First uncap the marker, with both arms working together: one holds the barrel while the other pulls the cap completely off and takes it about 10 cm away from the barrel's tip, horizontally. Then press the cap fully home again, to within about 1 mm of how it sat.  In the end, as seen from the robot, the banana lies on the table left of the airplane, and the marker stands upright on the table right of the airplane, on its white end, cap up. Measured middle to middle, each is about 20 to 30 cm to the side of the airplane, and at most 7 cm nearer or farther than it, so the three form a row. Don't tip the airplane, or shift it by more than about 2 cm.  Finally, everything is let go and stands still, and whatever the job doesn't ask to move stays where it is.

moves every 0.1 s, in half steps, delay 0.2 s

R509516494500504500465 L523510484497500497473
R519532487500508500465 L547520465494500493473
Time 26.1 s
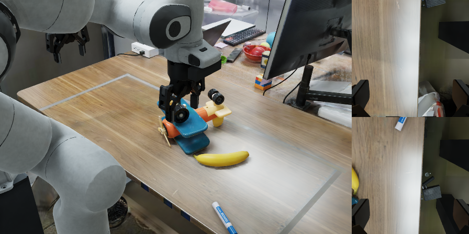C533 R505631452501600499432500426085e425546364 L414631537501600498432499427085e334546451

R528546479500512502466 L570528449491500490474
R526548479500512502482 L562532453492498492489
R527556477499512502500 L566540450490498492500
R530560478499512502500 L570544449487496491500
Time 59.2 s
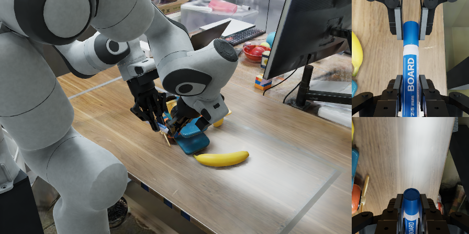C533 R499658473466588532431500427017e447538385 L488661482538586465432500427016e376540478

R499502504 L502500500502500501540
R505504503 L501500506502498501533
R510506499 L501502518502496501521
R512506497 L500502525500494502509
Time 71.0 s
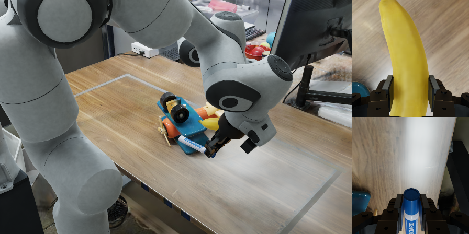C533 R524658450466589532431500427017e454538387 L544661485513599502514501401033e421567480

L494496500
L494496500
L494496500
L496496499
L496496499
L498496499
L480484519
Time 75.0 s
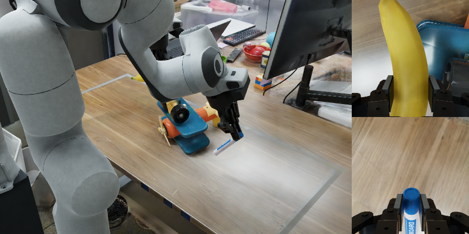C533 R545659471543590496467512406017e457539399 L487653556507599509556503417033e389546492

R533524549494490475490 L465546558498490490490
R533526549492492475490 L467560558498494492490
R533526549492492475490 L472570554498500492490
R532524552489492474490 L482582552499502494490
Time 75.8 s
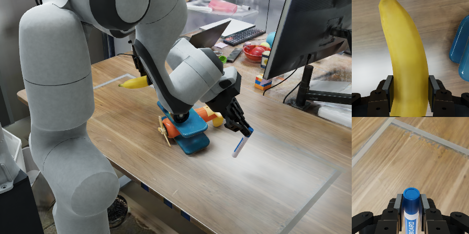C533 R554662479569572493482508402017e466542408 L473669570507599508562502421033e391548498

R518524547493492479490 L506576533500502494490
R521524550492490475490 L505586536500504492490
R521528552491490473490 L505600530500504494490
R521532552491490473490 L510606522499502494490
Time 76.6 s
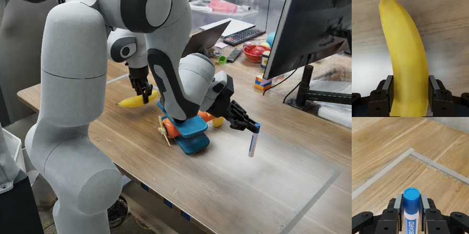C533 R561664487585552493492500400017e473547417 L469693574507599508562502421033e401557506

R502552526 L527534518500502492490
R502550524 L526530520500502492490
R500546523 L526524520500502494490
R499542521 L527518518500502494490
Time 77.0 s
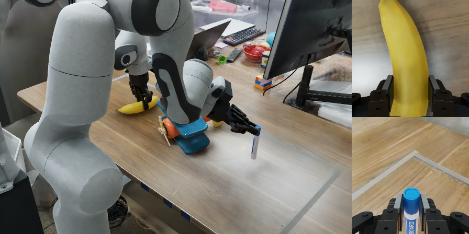C533 R562669488587550494494499400017e476549421 L468697574507599508562502421033e404559507

R497538519 L527516518500502494490
R497532519 L527516518500502494490
R497532519 L527516518500502494490
R497534519 L527516518500502494490
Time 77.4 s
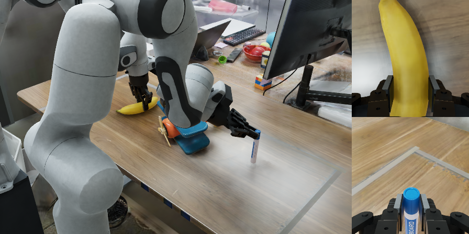C533 R562672489587550494494499400017e478551423 L468698574507599508562502421033e404560508

R496532517 L527516518500502494490
R496530517 L523516517500502494490
R498524517 L515514511
R498520517 L505514505
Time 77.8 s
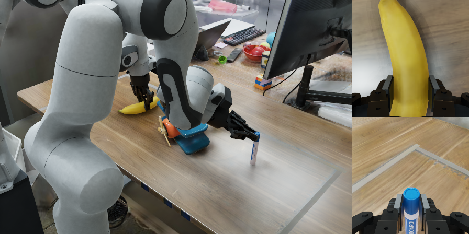C533 R562674489587550494494499400017e479552424 L471698576509599508561501421033e404561508

R498518517 L500514500
R496518517 L498514499
R496518516 L498514499
R497518513 L498514499
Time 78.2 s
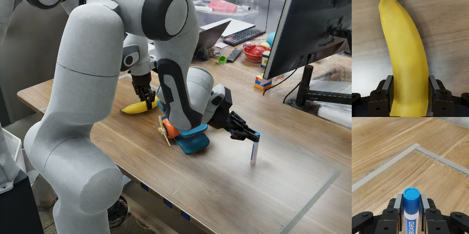C533 R562675489587550494494499400017e480552424 L472698577510599508561500421033e405561509

R499514511 L498514499
R500514508 L498514499
R500514508 L498514499
R500514508 L498514499
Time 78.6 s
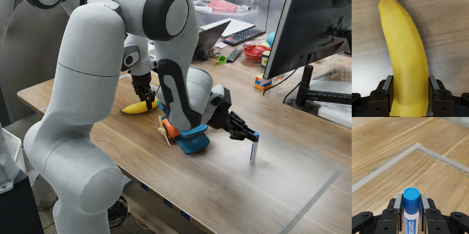C533 R562675490587549494494499400017e480552425 L472698577510599508561500421033e405561509

R498514509 L498514499
R498514509 L498514499
R498514509 L498514499
R498514507 L498514499
R497514503 L498514499
R498514500 L498514499
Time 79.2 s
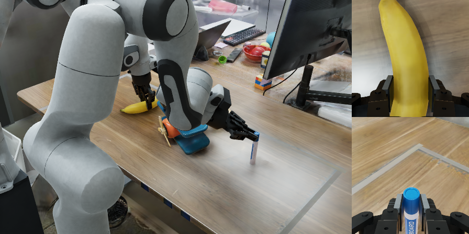C533 R562675491587549495494500400017e480553425 L472698577510599508561500421033e405561509

R498514500 L498514499
R496514501 L498514499
R496514499 L498514499
R496514499 L498514499
R496514499 L498514499
R496514499 L498514499
R496514499 L498514499
R496514499 L498514499
R496514499 L498514499
R496514499 L498514499
R496514499 L498514499
R496514499 L498514499
R496514499 L498514499
R496514499 L498514499
R496514499 L498514499
R496514499 L498514499
R496514499 L498514499
R496514499 L498514499
R496514499 L498514499
R496514499 L498514499
R496514499 L498514499
R496514499 L498514499
R498508500 L498514499
R500500500 L498514499
R500500500500500502540 L498514499499500502529
R500502500500500502540 L498514499499500502529
R500500500500500502540 L498514499499500502529
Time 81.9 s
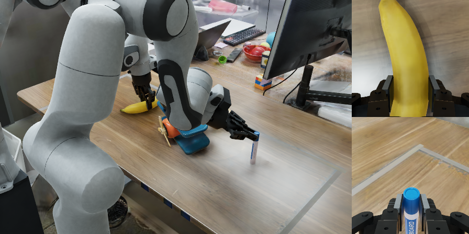C533 R562675491587548495494500400017e480553426 L472698577511599508561500421033e405562509

R500498502500500502535 L498510499498500500522
R503490503500500500523 L502498501500500500509
R505484505500498500510 L505488503
R505482505 L505484503
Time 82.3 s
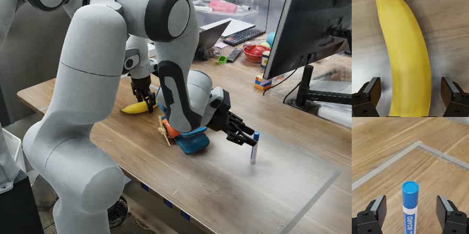C533 R562677491587549495494500400062e480554426 L471702576509599507561500421062e406563510

R505482503 L502484501
R503482503 L502486500
R503482503 L500486500
R503482503 L500486500
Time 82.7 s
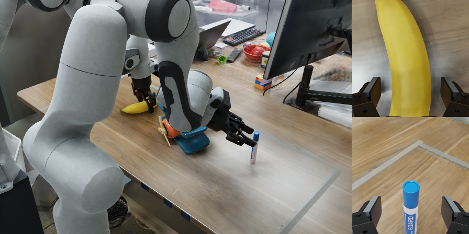C533 R562677491587549495494500400062e480553426 L472702576509599508561500421062e406563510

R503482503 L502486500
R503482503 L502486500
R488450503 L498450500
R473416501 L494416500
R456386499 L489382497
R442366492 L480358493
R446394483 L474366488
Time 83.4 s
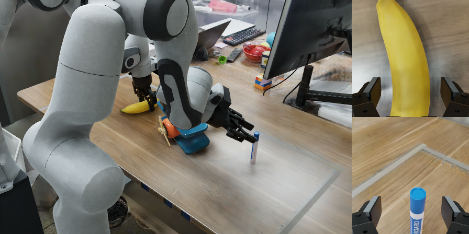C533 R562671494587549496495501400062e478551424 L473698578511599508561500421062e404561509

R456432472 L471388483
R469470467 L468418479
R477492467497504503500 L466442478501502506500
R482498469497504503500 L466456478501502506500
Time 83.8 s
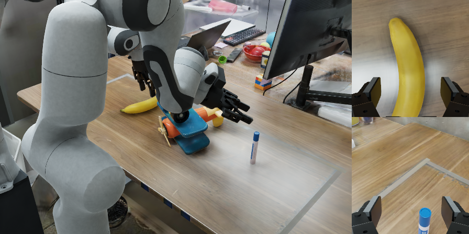C533 R557658495588548498496502400062e471546419 L474682579513599507561498421062e399556506

R483496473497504503500 L466460478502500508500
R485494475497504503500 L466458478500500508500
R486494477497504503500 L466454480500500508500
R486494477497504503500 L466452480501500506500
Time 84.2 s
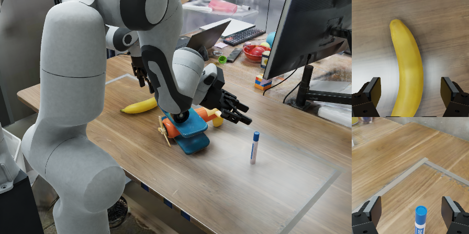C533 R557659495588548497496501400062e470546418 L473680578513599507561498421062e397554504

R486494477497504503500 L466456482501500506500
R486494477497504503500 L466462482501500506500
R486494477497504503500 L466468480502500508500
R486490479 L466472480502500508500
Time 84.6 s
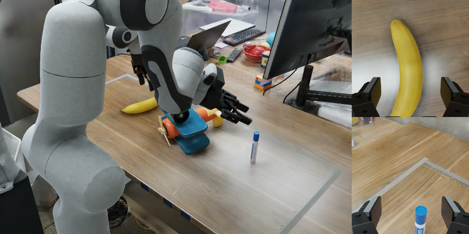C533 R557659494588548497496501400062e470546418 L473677579513599507561498421062e396553504

R490488484 L466474480502500508500
R493488489 L468472479501498506500
R498490490 L468472479501498506500
R498494492 L468472481501498506500
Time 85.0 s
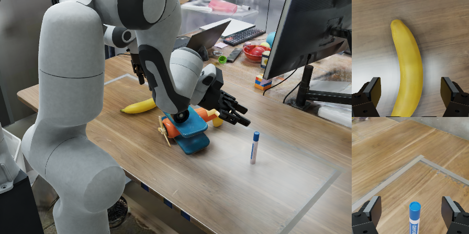C533 R555659493587549496495500400062e469545417 L473677578513599507560498420062e396553504

R499496494 L468472481501498506500
R499496494 L468472481501498506500
R500496494 L468472481501498506500
R500496494 L468472481501498506500
R500494494 L473472482
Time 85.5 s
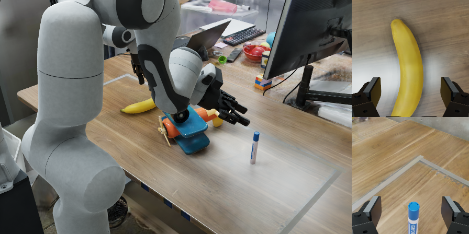C533 R555659492587549496495500400062e469545417 L472677578512599507560499420062e395552503

R501494496 L484472485
R501494496 L492480492
R501494496 L499488496
R501494496
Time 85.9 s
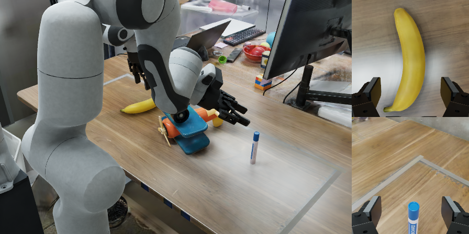C533 R555659492587549496495500400062e469545417 L469674576510599508561500421062e393550501

R501494496 L503502503
R501496496 L505504505
R499496496 L506502507
R499498496 L506502507
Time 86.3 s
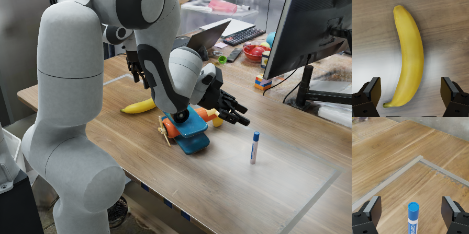C533 R555658492587549496495500400062e469545417 L468673575510599508561500421062e392549500

R499500496 L506502507
L506502507
L506500507
L506500509
L506500509
L508500508
L508500506
L508500506
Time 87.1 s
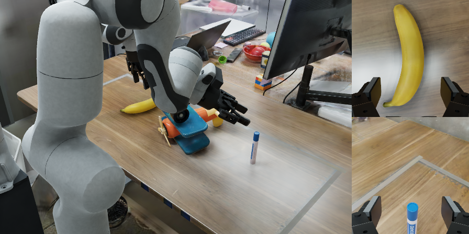C533 R555658492587549495495500400062e469545417 L468674575510599508561500421062e392549500

L508500506
L508500506
L508500506
L508500506
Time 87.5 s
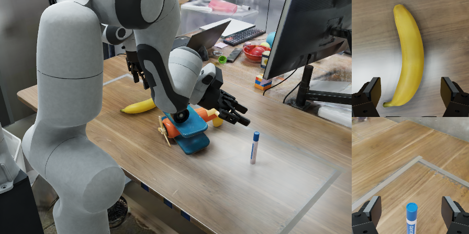C533 R555658492587549495495500400062e469545416 L468674575510599508561500421062e392549500

L508500508
L506500509
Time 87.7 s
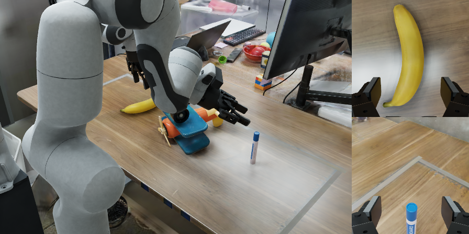C533 R555658492587549495495500400062e469545416 L468674575510599508561500421062e392549500

done
